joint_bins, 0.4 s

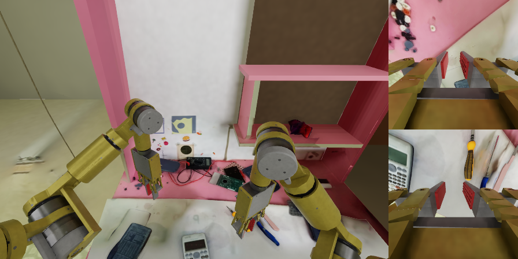R joints -52 108 -142 106 31 -139 -137, 376 -156 68, 1 1 -100, 53 -85 0, 34. L joints -144 -108 131 -69 -26 118 -15, 518 160 56, 0 -1 -100, -59 -80 0, 23. Torso joints 134. Base. Camera 55 -1 629, 85 1 -53, 1 -100 0

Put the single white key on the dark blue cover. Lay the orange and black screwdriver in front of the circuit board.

128 128 128 128 128 128 128 111 128 128 128 128 128 128 128 72 128 144 127 128
